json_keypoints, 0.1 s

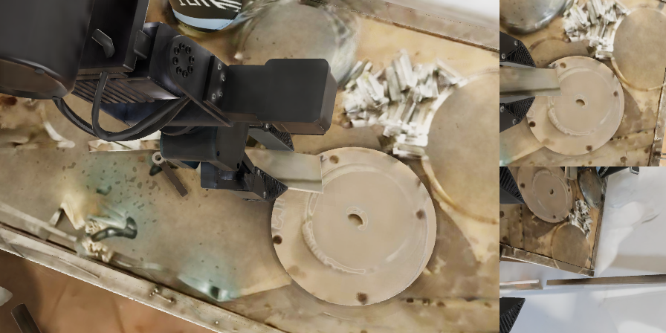R 262 -326 162, 77 23 -60, 28 -96 -1, 103. L 386 -36 64, 9 -33 -94, -98 -18 -3, 36. Camera 222 -151 707, 23 21 -95, 35 -93 -12
{"right": {"points": [169.5, -353.5, 233.8, 244.5, -266.9, 162.6, 278.6, -385.1, 161.0]}, "left": {"points": [374.5, 3.2, 176.8, 357.8, -41.0, 62.9, 413.2, -31.0, 64.8]}}

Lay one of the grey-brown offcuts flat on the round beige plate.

{"left": {"points": [387.8, -25.0, 180.1, 373.9, -64.5, 65.7, 415.9, -61.6, 67.4]}}
